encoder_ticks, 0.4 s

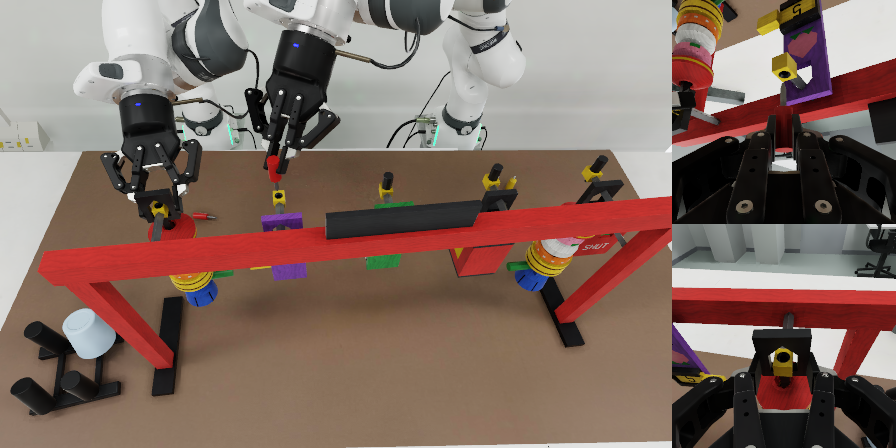R joints -19 -11 32 -126 38 179 -29, 670 -275 398, 88 18 -44, 19 -98 -4, 47. L joints -59 25 22 -60 1 128 -15, 650 -102 468, 64 -30 -71, 43 90 0, 16. Camera 1047 -42 876, -58 3 -81, 3 100 2
1836,1922,2414,616,2482,4088,1720,47,1371,2335,2294,1367,2064,3503,1876,16

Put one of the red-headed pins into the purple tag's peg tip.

1758,1986,2478,666,2358,4099,1811,7,1363,2321,2296,1321,2074,3533,1866,0
